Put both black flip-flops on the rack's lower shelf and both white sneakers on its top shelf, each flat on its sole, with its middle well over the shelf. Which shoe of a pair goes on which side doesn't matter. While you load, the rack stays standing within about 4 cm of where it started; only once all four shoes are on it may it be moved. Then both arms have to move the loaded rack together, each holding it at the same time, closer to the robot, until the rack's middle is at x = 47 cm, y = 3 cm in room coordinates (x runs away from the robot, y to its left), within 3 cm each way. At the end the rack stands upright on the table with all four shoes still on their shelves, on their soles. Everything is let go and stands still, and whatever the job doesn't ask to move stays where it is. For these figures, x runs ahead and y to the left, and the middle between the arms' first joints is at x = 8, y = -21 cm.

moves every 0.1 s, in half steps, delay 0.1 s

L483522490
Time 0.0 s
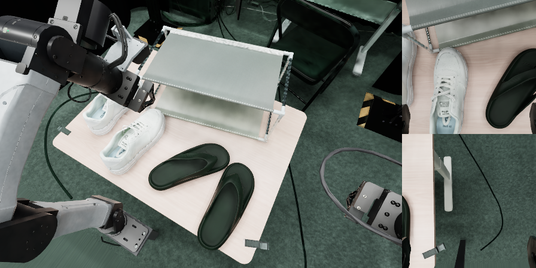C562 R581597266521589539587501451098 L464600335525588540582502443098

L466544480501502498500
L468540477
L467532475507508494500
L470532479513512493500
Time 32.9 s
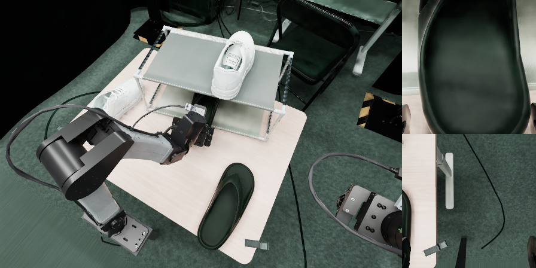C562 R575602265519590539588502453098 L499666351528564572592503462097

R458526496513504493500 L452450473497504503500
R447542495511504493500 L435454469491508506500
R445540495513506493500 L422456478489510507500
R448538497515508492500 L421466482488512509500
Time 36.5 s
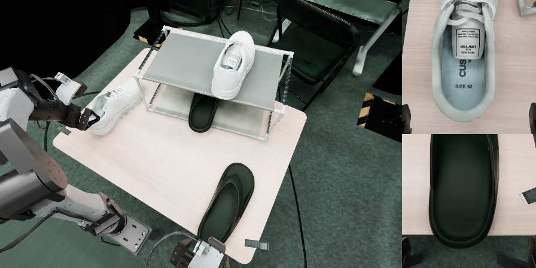C562 R504654251533570563588500453098 L408645351526584548587501450097

R492494508511500495500 L498492499501506496500
R492492508511500495500 L498492500500506494500
R494490508511500493500 L500492500500506494500
R498488507511498493500 L502488501500506494500
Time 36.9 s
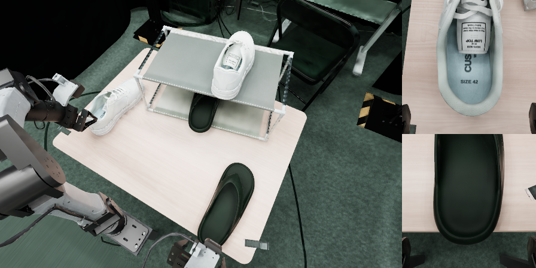C562 R502655251533570564588501453098 L405647351526584547587501450097

R502488508511498493500 L509486502502506493500
R506486509509498494500 L511484501502506493500
R506486509508498492500 L513486501502504493500
R508486508508498492500 L513486501502504493500
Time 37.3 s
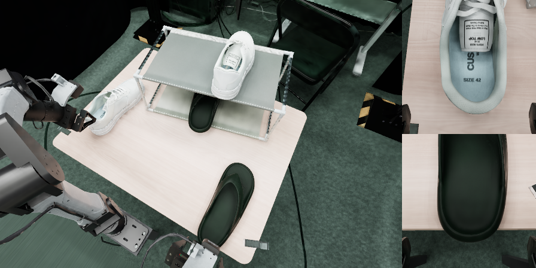C562 R501656251533570564588502453098 L405646351526584547586501449097

R508486508508498492500 L511488501502504493500
R508486506506498492500 L509492502
R509490504504500493500 L506496500
R506494500502500493500
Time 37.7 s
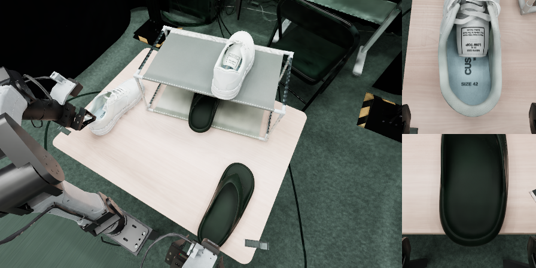C562 R501654251534567566588502453098 L406644351529583548585500448097

R504496499
hold
hold
hold
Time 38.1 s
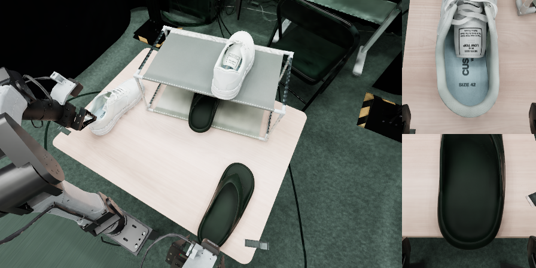C562 R502654251535566567589500453098 L407645351530583547585499448097

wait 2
R507516513504502499500 L506518515
R515532525509504496500 L512534532499502502500
R524548537513506493500 L518552539
R527558543516506490500 L520562540
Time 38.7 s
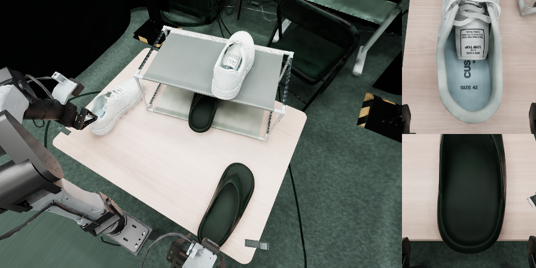C562 R504658254540562568587498451098 L408649355532583547584498446097

R518554539514504497500 L513564528
R508552533511500501500 L502564518
R505548530507498504500 L499564513499494504500
R504550526505496503500 L499564513499496504500
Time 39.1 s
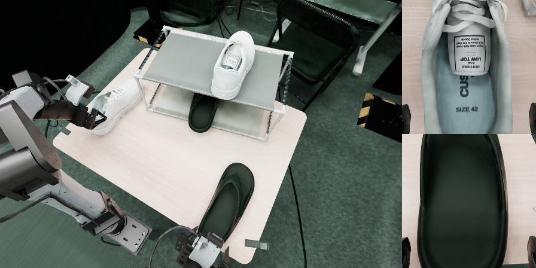C562 R507665258542558570586498449098 L410656358532583546584498446097

R500536518 L500546508
R497522513 L500528506499496504500
R496510509 L499514502500496506500
R501508506 L501512498
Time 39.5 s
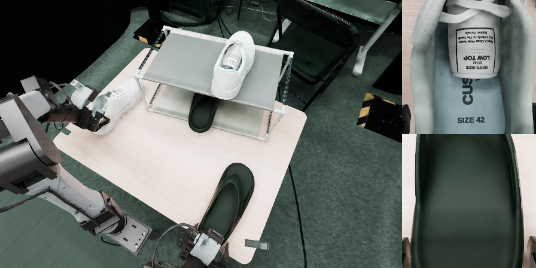C562 R506668260541558571587500450098 L409661360532582547584499446097

R507506502 L503514495
R509506502 L504512493
R509506502500500498460 L503508495497498503460
R504504501500500500460 L500502498499498502460
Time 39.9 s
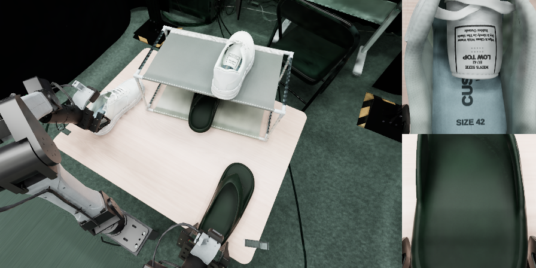C562 R507669260541558571587500450086 L410663359531583546585498447079

R500502500500500500460 L498498499500498502460
R500502500498500500460 L498498500500498502460
R500502500498500500460 L498498500500498502460
L498498500500500502460
